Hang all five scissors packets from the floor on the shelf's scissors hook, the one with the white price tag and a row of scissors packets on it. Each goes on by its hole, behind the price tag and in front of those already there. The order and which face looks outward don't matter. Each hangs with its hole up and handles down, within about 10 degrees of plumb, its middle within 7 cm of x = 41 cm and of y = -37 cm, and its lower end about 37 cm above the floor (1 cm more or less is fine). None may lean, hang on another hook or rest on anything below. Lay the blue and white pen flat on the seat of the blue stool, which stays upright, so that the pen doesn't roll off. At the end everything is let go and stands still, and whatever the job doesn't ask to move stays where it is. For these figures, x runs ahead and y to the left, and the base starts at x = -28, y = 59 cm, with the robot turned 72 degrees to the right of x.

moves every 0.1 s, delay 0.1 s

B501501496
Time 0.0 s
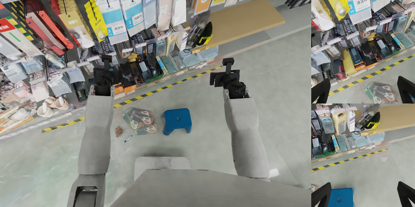C570 R587679358507562578599486502089e580648206 L441676361490560579599516500089e450648209 E500571

L505501500 B501503489
L505500500 B502504484
L503500500 B503505482
B504505481
B504505481
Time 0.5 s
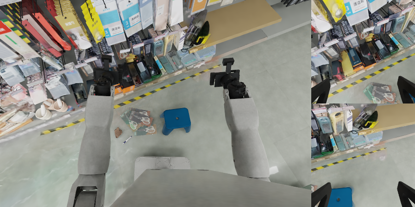C570 R587679357507562578599486502089e580648206 L441676361490560579599516500089e450648210 E500571

B505505481
B505506481
B505506481
B504506481
B504505481
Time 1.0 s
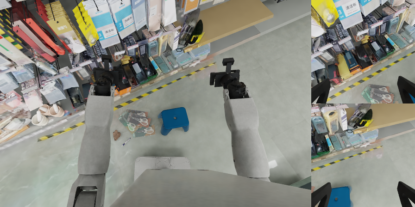C570 R586680361507562578599486502089e579649209 L440678364490560579599516500089e449649212 E500571

B504505481
B505505481
B505506481
B505506481
B504506481
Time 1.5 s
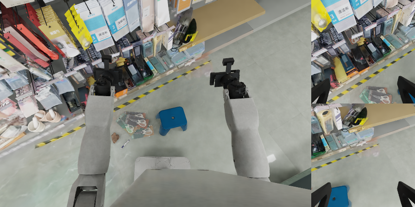C570 R586679359507562578599486502089e579648207 L440677362490560579599516500089e449648211 E500571

B504506481
B504506481
B505505481
B505505481
B505505481
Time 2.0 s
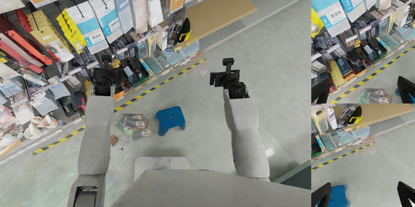C570 R587678360507562578599486502089e580647208 L441675363490560579599516500089e450647212 E500571

B504506481
B504506481
B504506481
B504506481
B505506480
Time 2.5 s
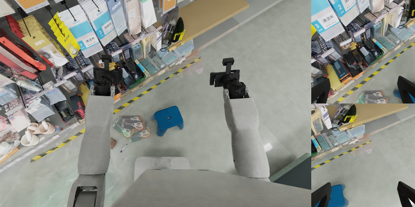C570 R587678360506562579599486503089e581647209 L441675363490560579599516501089e451647211 E500571

B505506481
B505506481
B504506481
B504506481
B504506481
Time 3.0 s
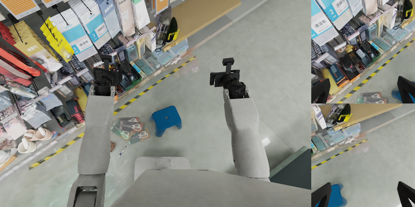C571 R585677357506562579599486503089e579646206 L439675360489560579599516501089e449646208 E500571

B504506481
B504506481
B504505481
B504505481
B505506481
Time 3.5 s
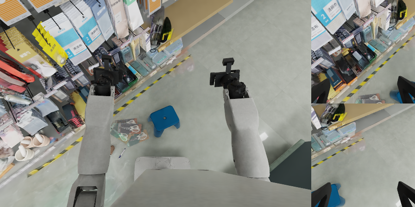C569 R580680358507562578599486502089e573649207 L434677362490560579599516500089e443649210 E500571

B505506481
B505506481
B504506481
B504506481
B504506481
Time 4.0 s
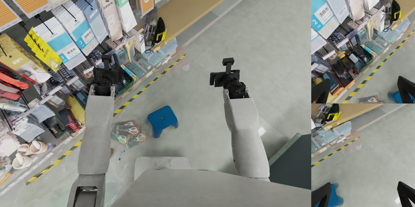C570 R588678358507562578599486502089e581647207 L442675362490560579599516500089e451647210 E500571

B504506481
B504506481
B504506481
B504506481
B504506481
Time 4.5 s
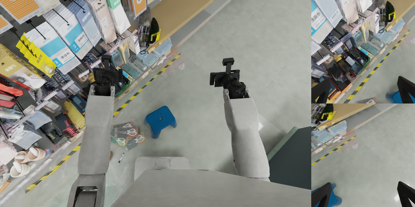C570 R588678358507562578599486502089e580647206 L442675362491560579599516499089e450647211 E500571

B504506481
B504506481
B504506481
B504506481
B504506481
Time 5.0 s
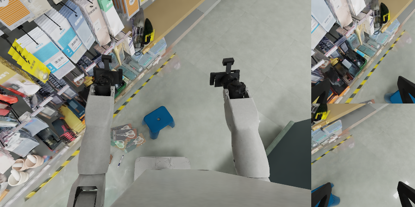C570 R585676357507562578599486502089e577645206 L439673361490560579599516500089e447645209 E500571

B504506480
B504506481
B504506481
B504506481
B504506481
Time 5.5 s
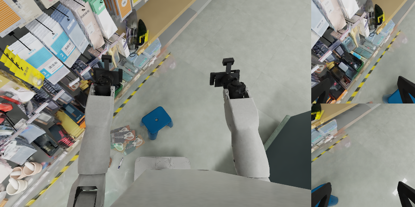C570 R591675357506562579599486504089e586644205 L445673358489560579599516502089e456644207 E500571

B504506481
B504506481
B504506481
B504506481
B504507481
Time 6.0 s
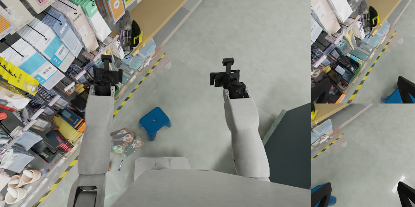C570 R591675357506562579599486503089e586644205 L445673359489560579599516501089e456644207 E500571

B504507481
B504507481
B504506481
B504506481
B504506481
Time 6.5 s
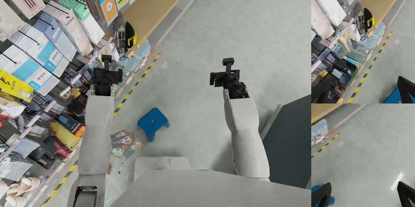C570 R586679359507562578599486502089e579648207 L440676363490560579599516500089e449648211 E500571

B504506481
B504506481
B504506481
B504506481
B504506481
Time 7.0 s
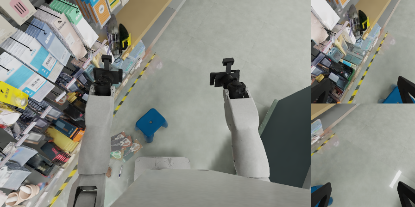C570 R588678363507562578599486502089e581647211 L442676366490560579599516500089e451647214 E500571

B504506481
B503507481
B503507481
B502505486
B502504492
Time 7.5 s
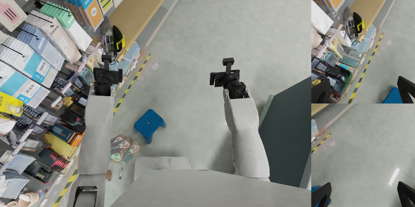C570 R588678362507562578599486502089e581647211 L442676366490560579599516500089e451647214 E500571

hold
hold
hold
hold
R500500502505499500500 L496500501501499500500
R500501504510499500500 L493500502501498501500
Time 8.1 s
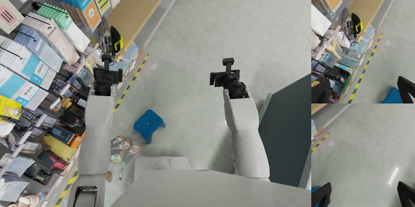C570 R587678363506560579599486503089e581647211 L441675366490560579599516501089e451647214 E500571

R499504504514499500500 L489501504502498501500
R500508503516498500500 L484502505502497502500
R501508503518498500500 L482501506503496502500
R500508504518498500500 L483501506503496502500
R500507505518499500500 L483502506503497502500
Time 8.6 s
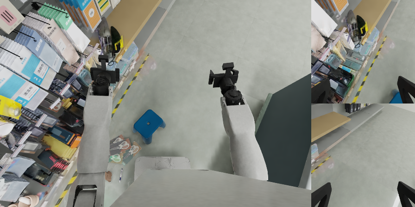C570 R586677367502535594599485503089e581647208 L436676367485557581598518505089e451647215 E500571

R499506505518498501500 L484504505503497502500
R499505506518498501500 L484505505503496502500
R500505506518498500500 L483506504502496502500
R499503509519498500500 L484508505502496501500
R498501510520498500500 L484509505503497501500
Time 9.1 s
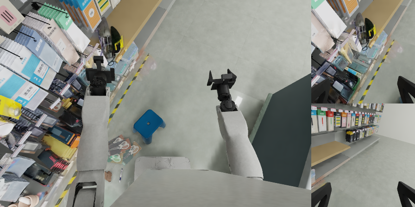C570 R587680368499502600599485502089e580647210 L427679369479553582597521512089e451647216 E500571

R497502510519498501500 L483512505503496502495
R497503509518498501500 L483514504503496502495
R498502510519498500500 L484517503502496502500
R498502510519498500500 L484519503502496501500
R498500511514499500500 L484523504503496501500
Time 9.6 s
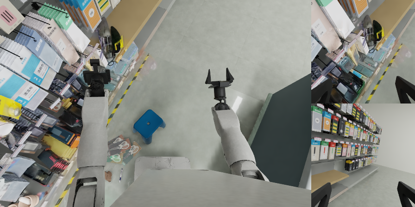C570 R587681371494465593599485500089e580648224 L418687371471548583595523520084e452648219 E500571

R498498509508500500500 L490515503
R498500505507499500500e526526500 L497508502
R499506502505500500500e533528498 L494515502501499501500
R503509500505499498500e528529497 L494515501
R513504501505500499500 L495514499
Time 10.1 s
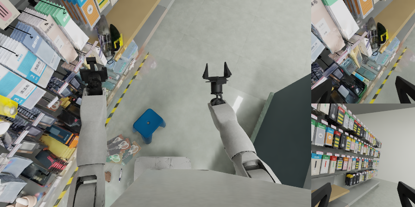C570 R581674368494455589599485499089e581648223 L414684367470545584595523522084e449649215 E500571

R507505501507499500500 L498507499
R500514501504499500500 L490515501502498501500
R497516501505499501500 L489518500
R498522501502500500500 L483527499501496501500
R499517500506499500500 L490519500
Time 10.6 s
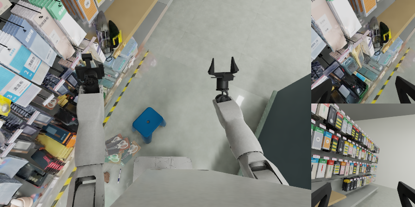C570 R584664372494450586599485499089e587647226 L411677369466543584594523526084e450649217 E500571

R499516500503499500500 L489518501502497501500
R500512500505499501500 L494513501
R502523500504499500500 L487520502502497501494
R500534499 L478526502504495502494
R500540499499500500500 L472532502504494502500
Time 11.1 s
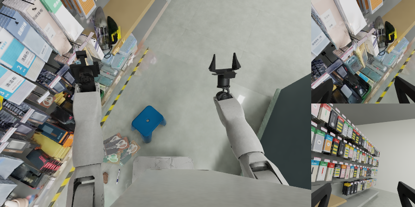C570 R584656373493446584599486498089e586646226 L405670371462540583592524531080e449648219 E500571

R500530499502500501500 L484524500502496501500
R500518499 L495513501
R500522500 L489514502503497501500
R500531500499500499500e498525501 L478525501504495502500e499524506
R501526500500500500500e499525500 L484523500502496501500e499524504
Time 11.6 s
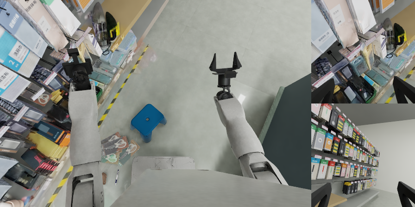C570 R584656371493445583599486499089e586647224 L397667369455535582589524538078e449649218 E500571

R500527500 L482523499502496501500
R499518500 L489513501503498501500
R499527500 L484521501503496501500
R499532500499500500500e500525501 L478529498503494501500e500524507
R500526500501500500500e501526500 L482520499503496501500e500525506
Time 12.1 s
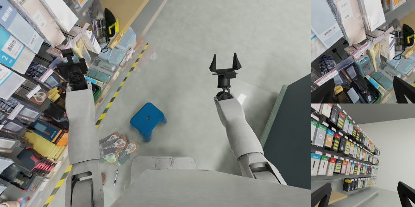C571 R584656369493445584599485499089e585646222 L389666367449530581586524545078e448648219 E500571

R500528500 L484523500502496501500
R500520500 L489515501502497501500
R501527500 L485522500503496501493
R501532500e499532500 L479525497504495501493e497531505
R500540500e499538500 L473530496505493502500e497536507
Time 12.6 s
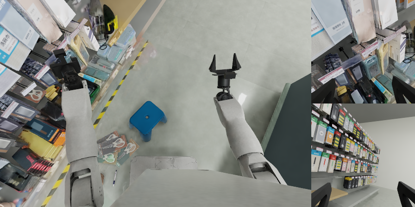C570 R585656373492446584599485500089e588646226 L380663368441525577581523554070e450646224 E500571

R500530500e501539499 L482524498503495501500e497538505
R499530500e500540499 L484525499502496500500e498539505
R499535500e499540499 L479525497504495501500e498538507
R499540500500500500500e499540500 L475530496505493502500e498538509
R500529500503499500500e501540499 L483524496503495501500e498539505
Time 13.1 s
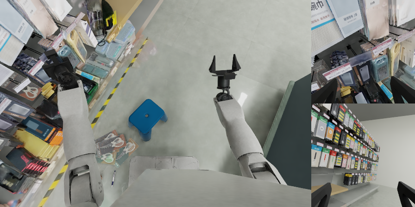C570 R585658372494447585599485498089e586647225 L371662369436519574577522561070e447647228 E500571

R500517500503499500500e501530499 L494514500e499529502
R500522500503499500500e500530499 L489515499502497500500e499529504
R500533500 L480524496504494501500
R501540500498501500500 L474534493504493501500
R501529500501500501500 L484525495503496500500
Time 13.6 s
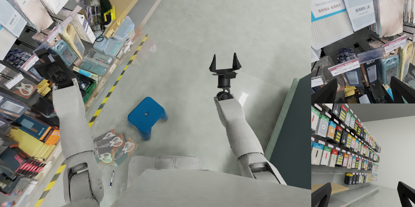C570 R586657370492446584599485499089e588647223 L364659363429515569571520568070e449647227 E500571

R500514500e501522499 L495512499e499522501
R499518500504499500500e501527500 L489510498503497501493e498526504
R499531500500500499500 L479525493504494502493
R500528500501500500500 L484525495502495501500
R500530500 L484525494502495500500
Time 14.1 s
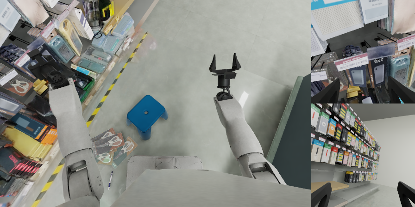C570 R587660366493446584599485499089e589650219 L358660357424511565566517574063e450649225 E500571

R500522500 L489515497503497501500
R500527500 L485520496504496501500
R500532500e500530500 L479525492504494501500e497528507
R500540500e499535500 L474530489505492501500e496533509
R501531500e501537499 L484523494503495500500e496535505
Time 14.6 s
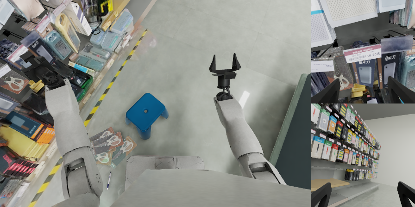C570 R583659374494446584599485498089e583648227 L346657363420506559559514579063e443647236 E500571

R500531500e500538499 L486524494503495500500e497536505
R500535500e500538500 L480526491504494501500e497535507
R500539500500500500500e500538500 L477531490505493501500e496535509
R500528500502499500500e501538499 L484523492503495500500e497536505
R500517500e501528499 L494513498e498527502
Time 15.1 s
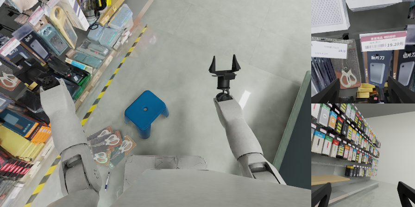C570 R583659370493447584599485499089e585647223 L336655352413502550550509586063e443645234 E500571

R500522500e500528499 L490515496503497501494e498526504
R500532500 L483526490504494501494
R501537500 L479533488504493500500
R500530500 L484525491503495500500
R499525500 L488519494503496500500
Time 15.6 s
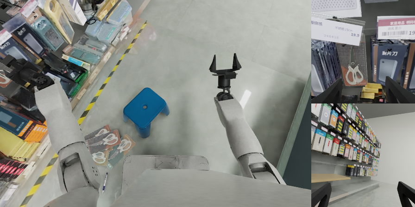C570 R583658369493446584599485499089e584648222 L329652348410500543543505590057e441645236 E500571

R500524500 L490516494503496501500
R500521500 L490516495503496500500
R500516500e502521500 L492514496502497500500e497520503
R500515500 L492512495502497500500
R500512500 L493509497
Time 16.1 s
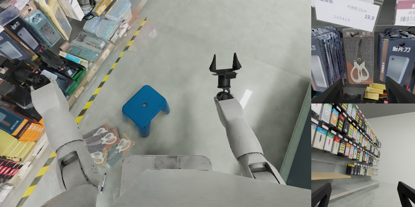C571 R582656371493445583599485499089e583646224 L326648347408497538538502592057e440643239 E500571

R500510500 L494507497501498500500
R500510500 L494506497
R500511500 L495507497502498500500
R500509500 L495506497
R500507500 L496504499
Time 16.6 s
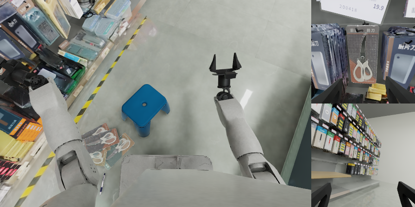C570 R581655371492446583599485500089e583646224 L322647344407497535535501594057e439642238 E500571

R501504500 L498502500
R500503500
R500502500
R500502500
R501502500
R500502500
hold
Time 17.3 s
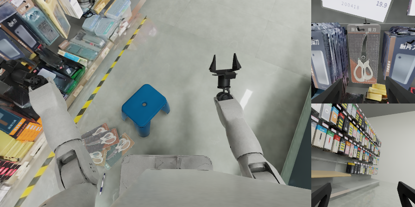C570 R581656371492446584599485500089e583646224 L322647344406496535535500594057e439642239 E500571

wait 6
R500501500500500500500 L497504500499501497500
L493507499498502495500
L486512498495504490500
L482515497493505487500
L480514496494505486500
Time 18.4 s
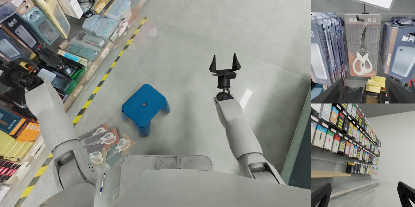C570 R581656371492446584599485500089e583646224 L318651344408508538538500592057e437642239 E500571

L483512496495504489500
L488511498495504491500
L491508501497503495500
L492506502498502497500
L494507502
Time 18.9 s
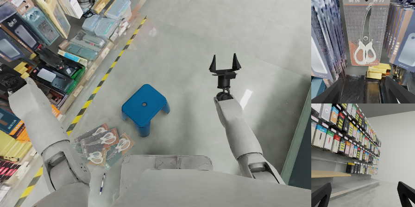C570 R581656371492446584599485500089e583646224 L311656342413525542543500590057e432640239 E500571

L496505502
L496504503
L495504504
L494504504
L496503503
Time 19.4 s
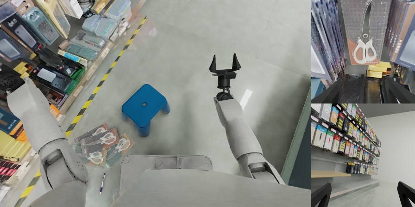C570 R581656371492446584599486500089e583646224 L308658343413527542544500590057e430639240 E500571

L498502502
L500502501
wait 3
L504501499
L506501497
L514503493
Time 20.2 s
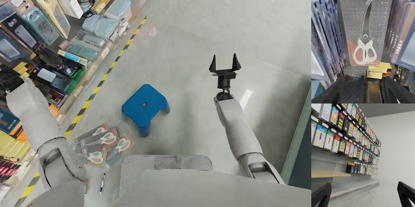C570 R581656371492446584599486500089e583646224 L307658343413526542544500590057e429639240 E500571

L520505489
L530513483499500498500
L534517479498500497500
L526515484
L524515483
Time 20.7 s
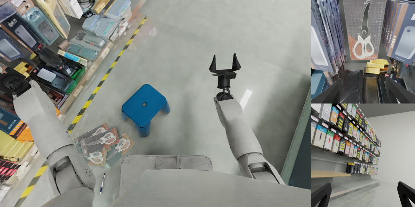C570 R581656371492446584599486500089e583646224 L318658339414526543545499589057e437643234 E500571

L527517481498500498500
L531516477498500497500
L532521476497500497506
L533523476497500496506
L533522476497500497500
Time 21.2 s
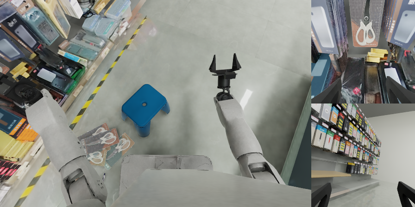C570 R581656371492446584599486500089e583646224 L330663330415530543545499589060e447646224 E500571

L521514484
L521514484498500498505
L525515481498499497505
L530514478e514503468
L522515483e504502472
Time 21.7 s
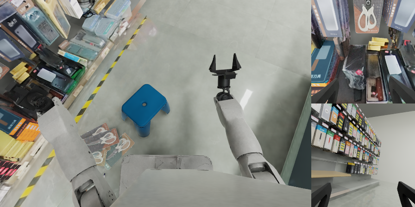C570 R581656371492446584599486500089e583646224 L342668322415533542544499590066e456648215 E500571

L521518482497501498505
L520515476497500498505
L528514477498500498500
L520512484e503500474
L524518483498500497505e500499471
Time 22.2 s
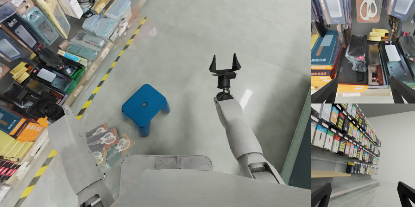C570 R581656371492446584599486500089e583646224 L355676314417538541544499590070e462648203 E500571

L524514481498501498505
L522511473498499499500
L517511481
L522516483498500498500e498497474
L525517482498500497500e495496470
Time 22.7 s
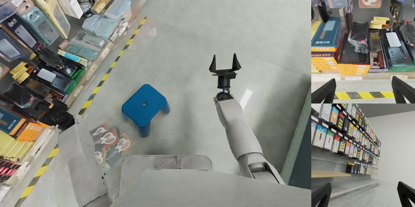C570 R581656371492446584599486500089e583646224 L364681307419541540544499590074e465647193 E500571

L526518477497501497500
L518521470495499496500
L523527475495500493500
L526529479494500492500e502495479
L517519486496500495500e493497483
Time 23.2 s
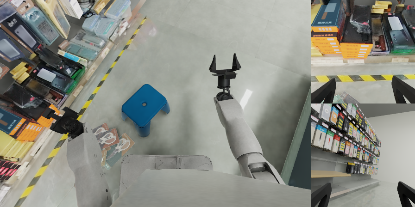C570 R581656371492446584599486500089e583646224 L377691297423551538544499590074e467645182 E500571

L514519485496501495500
L509521480495500494500
L519528479494500491500
L514521485495500494500e496497487
L516522485495500493500e494497487
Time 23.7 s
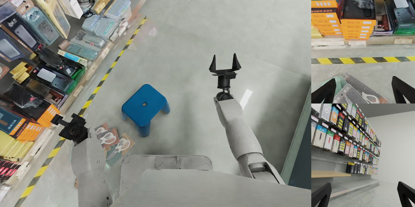C570 R581656371492446584599486500089e583646224 L383699292429561535545500589074e468643177 E500571

L516525483495501492500
L513529477494501491500
L517534476493501489500
L519534478493501487500
L518531481494500488500e495499492
